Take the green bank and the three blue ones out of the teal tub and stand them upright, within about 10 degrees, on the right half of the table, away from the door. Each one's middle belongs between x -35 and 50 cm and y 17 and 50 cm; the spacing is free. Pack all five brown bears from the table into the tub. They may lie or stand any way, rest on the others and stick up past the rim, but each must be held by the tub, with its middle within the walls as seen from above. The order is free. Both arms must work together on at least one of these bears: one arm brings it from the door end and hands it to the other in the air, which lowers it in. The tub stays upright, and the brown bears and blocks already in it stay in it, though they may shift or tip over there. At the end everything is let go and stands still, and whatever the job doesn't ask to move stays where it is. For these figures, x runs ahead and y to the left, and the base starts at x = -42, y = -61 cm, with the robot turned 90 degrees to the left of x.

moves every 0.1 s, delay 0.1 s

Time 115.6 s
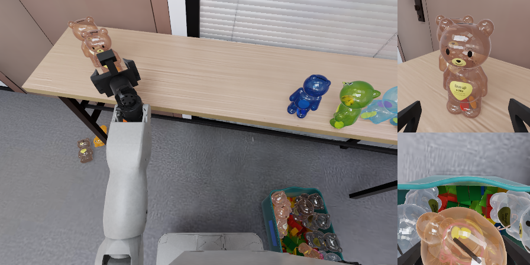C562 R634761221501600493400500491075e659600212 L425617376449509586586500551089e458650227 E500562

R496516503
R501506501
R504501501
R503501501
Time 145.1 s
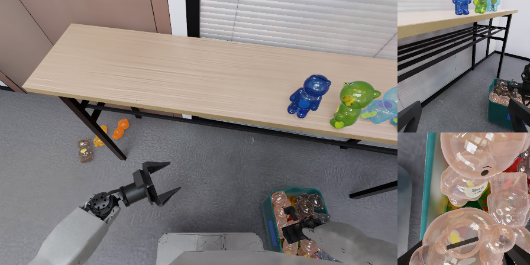C562 R610764258500600497596501529074e645618213 L480657296590508544544499410089e393620175 E500562

hold
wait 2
R500504500
R500507500
R500507500
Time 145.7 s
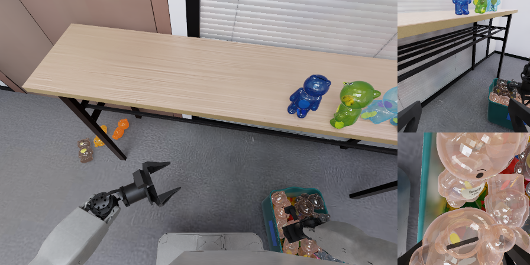C562 R612764259501600498596500529074e645618214 L480657296590508544544499410089e393620175 E500562

R497508501
R494509500
R493508501
R495508501
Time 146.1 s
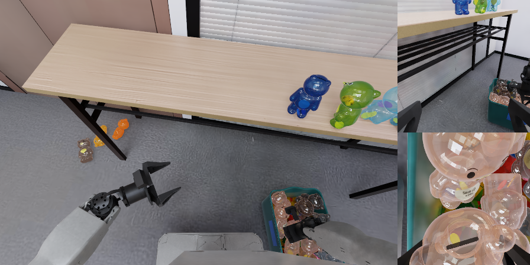C562 R612767259501600498596500529074e644620214 L480656296590508544544499410089e393620175 E500562

R498508501
R498507501
R500500500
R500500500
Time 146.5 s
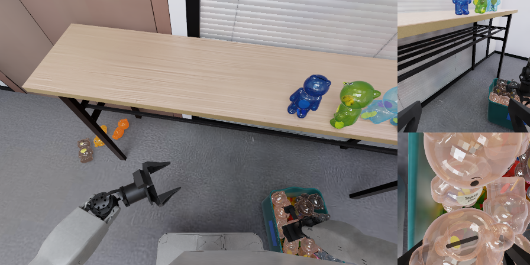C562 R612768260500600498596501529074e643621215 L480656296590508544544499410089e393620175 E500562

hold
R498502499
R498502499
R498501499500500500518
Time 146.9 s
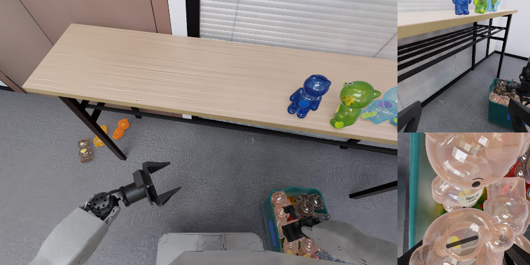C562 R612768260500600498596501529074e642621215 L480656296590508544544499410089e393620175 E500562

R499501500500500500518
R499501499500500500513
hold
hold
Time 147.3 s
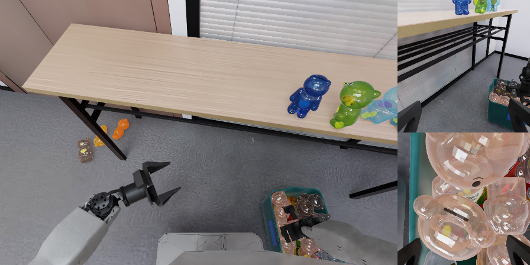C562 R612768260500600498596501529089e642621215 L480656296590508544544499410089e393620175 E500562

hold
hold
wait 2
R500490500
R500479500
